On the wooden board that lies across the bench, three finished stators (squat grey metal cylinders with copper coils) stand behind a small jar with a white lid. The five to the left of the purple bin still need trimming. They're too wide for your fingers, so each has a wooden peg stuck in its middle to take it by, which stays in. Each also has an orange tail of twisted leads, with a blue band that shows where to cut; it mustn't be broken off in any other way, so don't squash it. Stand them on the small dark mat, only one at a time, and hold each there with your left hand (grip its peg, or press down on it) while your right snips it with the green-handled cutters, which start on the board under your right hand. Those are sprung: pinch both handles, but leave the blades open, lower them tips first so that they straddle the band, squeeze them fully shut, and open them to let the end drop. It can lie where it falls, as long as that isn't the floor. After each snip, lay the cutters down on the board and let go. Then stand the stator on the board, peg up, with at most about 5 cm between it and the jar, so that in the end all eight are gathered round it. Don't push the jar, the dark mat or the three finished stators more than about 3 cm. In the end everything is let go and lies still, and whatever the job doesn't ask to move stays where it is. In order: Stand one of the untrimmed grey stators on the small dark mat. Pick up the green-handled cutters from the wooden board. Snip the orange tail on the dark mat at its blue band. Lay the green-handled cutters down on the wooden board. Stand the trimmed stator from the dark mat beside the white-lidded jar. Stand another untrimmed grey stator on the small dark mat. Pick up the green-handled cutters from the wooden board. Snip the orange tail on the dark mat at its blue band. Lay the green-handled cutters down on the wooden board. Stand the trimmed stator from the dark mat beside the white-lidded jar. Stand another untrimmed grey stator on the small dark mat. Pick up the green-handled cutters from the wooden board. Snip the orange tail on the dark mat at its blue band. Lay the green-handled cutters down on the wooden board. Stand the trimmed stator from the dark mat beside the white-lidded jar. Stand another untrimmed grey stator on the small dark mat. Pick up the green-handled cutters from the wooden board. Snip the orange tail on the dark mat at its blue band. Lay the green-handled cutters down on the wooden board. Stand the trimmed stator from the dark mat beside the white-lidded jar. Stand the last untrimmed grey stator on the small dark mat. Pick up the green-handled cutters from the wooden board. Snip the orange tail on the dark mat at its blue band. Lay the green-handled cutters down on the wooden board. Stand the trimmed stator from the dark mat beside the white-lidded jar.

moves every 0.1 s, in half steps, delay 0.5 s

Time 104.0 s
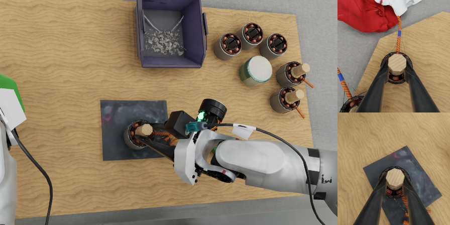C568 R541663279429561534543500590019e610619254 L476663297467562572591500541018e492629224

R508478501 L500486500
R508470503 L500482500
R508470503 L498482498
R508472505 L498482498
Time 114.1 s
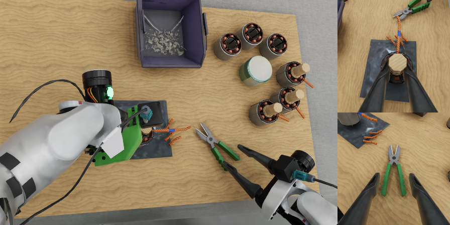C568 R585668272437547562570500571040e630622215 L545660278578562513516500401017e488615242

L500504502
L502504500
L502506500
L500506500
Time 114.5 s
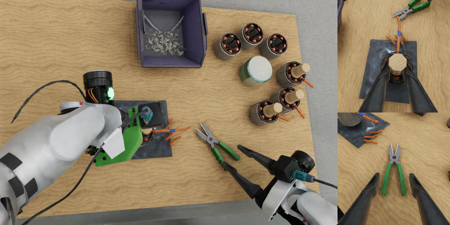C568 R585668271437548562570500571040e630622215 L545661278578562512516499401017e489615242

L500504498
L500504498
L500506498
L500506498e503490508
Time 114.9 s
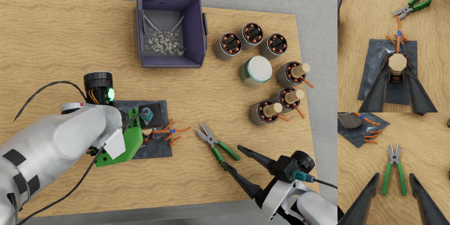C568 R585668271437548562570500571040e630622215 L545662278578562513516500401017e489614243

L500504498e501490510
L500504498
L498504498
L498504498
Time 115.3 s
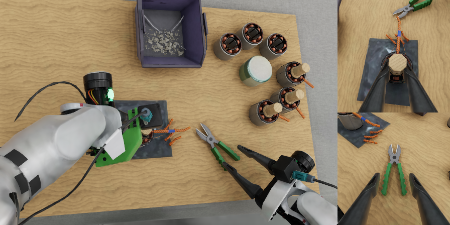C568 R585668271437548562570500571040e630622215 L545663278578562513516500401017e489614243

L498504498
L498504498
L498504498
L498504498
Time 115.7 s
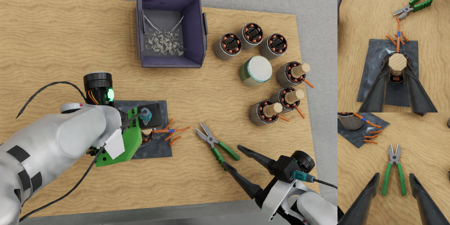C568 R585668271437548562570500571040e630622215 L546663278578561513516500401018e490614244

L498504498
L498504498
L498504498
L498504498
L498504498
R500512498 L498504498
R502522496 L498504498
R505524494 L498504498
R505522494 L498504498
R503518494 L498504498
R502514496 L498504498
R502510496 L498504498
R502508496 L498504498
R500506498 L498504498
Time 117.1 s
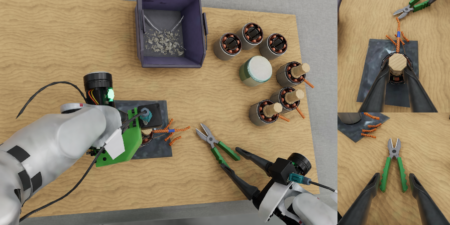C568 R586672271438547562570500571040e629624215 L546663278578561513516500401017e490614244

R500506498 L498504498
R500504498500500502495 L498504498
R498502498500500502495 L498504498
R498502500500500500495 L498504498
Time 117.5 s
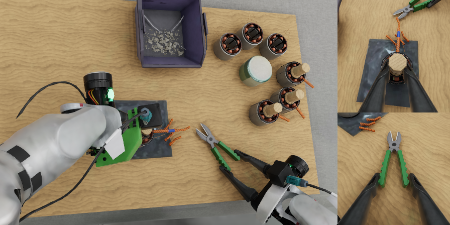C568 R586674270438547562570500571040e628624216 L546663278578561513516500401017e490614244

R500502500500498500495 L498504498
R500502500500500500495 L498504498
R500502498500500498495 L498504498
R500502498500500498508 L498504498
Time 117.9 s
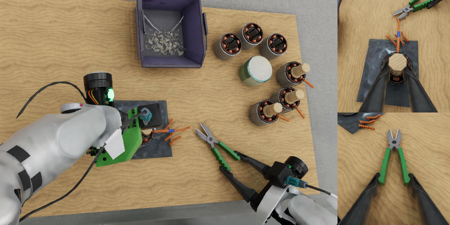C568 R586675270437547562570500571038e627625216 L546663278578561513516500401017e490614244

R493498491498492498500 L498504498
R486494483496486498500 L498504498
R487484487491478489500 L498504498
R490478495488472483500 L498504498
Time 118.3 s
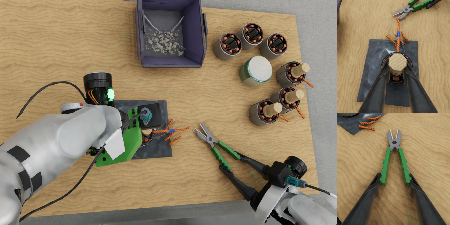C568 R586675270437546562570500571035e627625216 L546663278578561513516500401017e490614244

R492474503488472481500 L498504498
R491474505488474481500 L498504498
R489472507490474481500 L498504498
R489474507492474479500 L498504498
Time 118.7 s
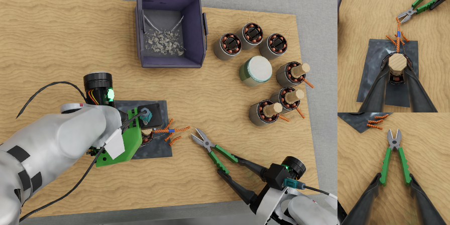C568 R584674267434552554563500578036e629623217 L546663278578561513516500401017e490614244

R489474509494476481500 L498504498
R489472511496478482500 L498504498
R489472511496480482500 L498504498
R489472509495480484500 L498504498
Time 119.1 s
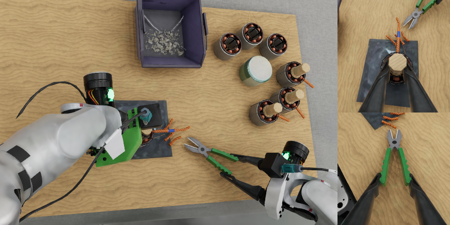C568 R583670267433565536548501588036e633620221 L546663278578561513516500401017e490614244

R489474509497480484500 L498504498
R489474511497482484500 L498504498
R489472513497484486500 L498504498
R489472513499484486500 L498504498
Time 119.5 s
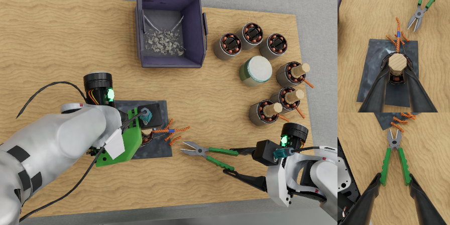C568 R581664269441578519531501595036e633618228 L546663278578561513516500401017e490614244

R491474511501484486500e494484540 L498504498
R489474511501484486500e494480540 L498504498
R493474515499484484500 L498504498
R489472513499484486500 L498504498
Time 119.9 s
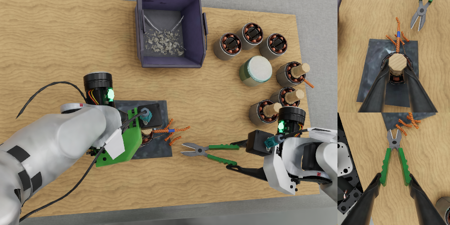C568 R579659270450586508518501598036e632616235 L546663278578561513516500401017e490614244

R487474515501486486500 L498504498
R485476515503486486500 L498504498
R485480515503488488500 L498504498
R485484513501490488500e484474539 L498504498
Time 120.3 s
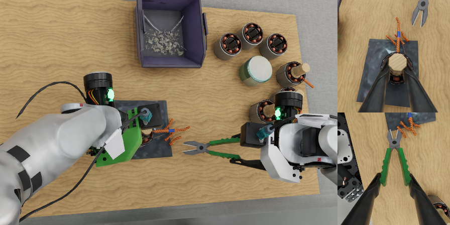C568 R578654272460591502506501600036e630614242 L546663278578561513516500401017e490614244

R487488511501492490500e489468535 L498504498
R491488513503494492500 L498504498
R489492509500496496500 L498504498
R489494509500496496500 L498504498
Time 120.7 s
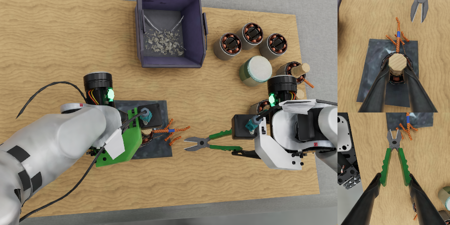C568 R575650275470595499497500600036e626612248 L546663278578561513516500401017e490614244

R491496507503496494500e492478519 L498504498
R491496505e494472522 L498504498
R495494508502500496500 L498504498
R493496507500500496500 L498504498
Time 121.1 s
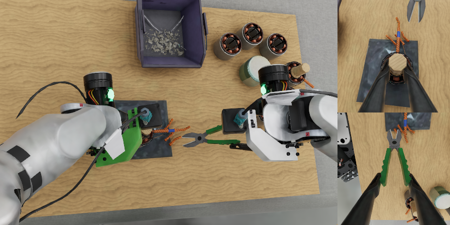C568 R573648277476597498492501600036e624609253 L546663278578561513516500401017e490614244

R491498505 L498504498
R493498505500500498500e493480513 L498504498
R494498503500500496500e493476515 L498504498
R495496508 L498504498
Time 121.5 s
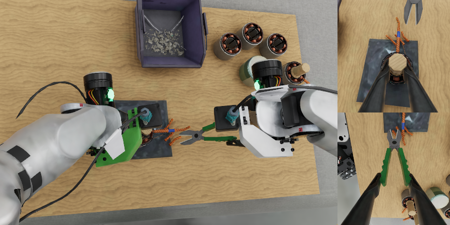C568 R572648278479598498490500600036e622606257 L546663278578561513516500401017e490614244

R493498505 L498504498
R494498503 L498504498
R494500503 L498504498
R495500506e493484509 L498504498
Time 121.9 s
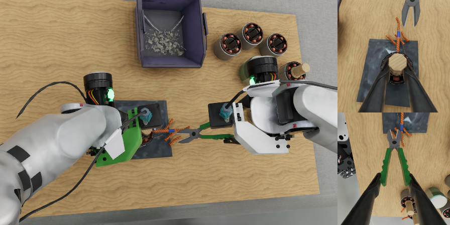C568 R570647279482598498490501600036e620604259 L546663278578561513516500401017e490614244

R495500506e495482510 L498504498
R495498508 L498504498
R493500505 L498504498
R494500503 L498504498
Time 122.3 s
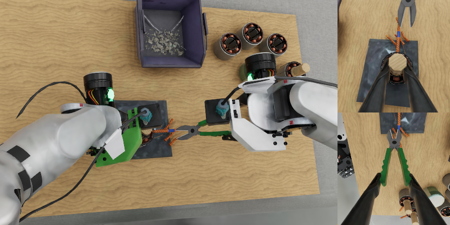C568 R569647280482598498490501600036e619602260 L546663278578561513516500401017e490614244

R496500502 L498504498
L498504498
L498504498
L498504498
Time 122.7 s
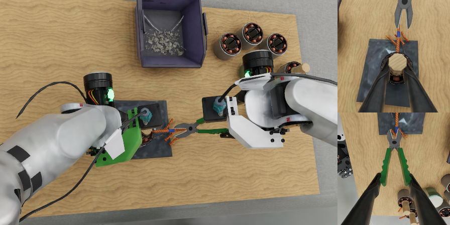C568 R569648281483598498490501600036e618601261 L546663278578561513516500401017e490614244

L498504498
L498504498
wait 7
R498504502
R496508502
R496508500
R498510500
R498510500
R498508498
